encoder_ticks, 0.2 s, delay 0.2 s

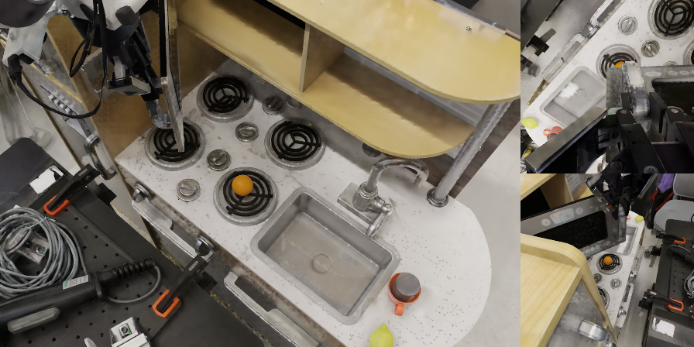R joints 11 -8 -1 -146 -18 143 67, 466 60 368, 13 -14 -98, 67 74 -2, 24. Camera 239 -364 913, 37 34 -87, 68 -74 0
2176,1960,2036,386,1838,3673,2807,24

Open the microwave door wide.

2210,1921,2126,356,1839,3613,3099,0
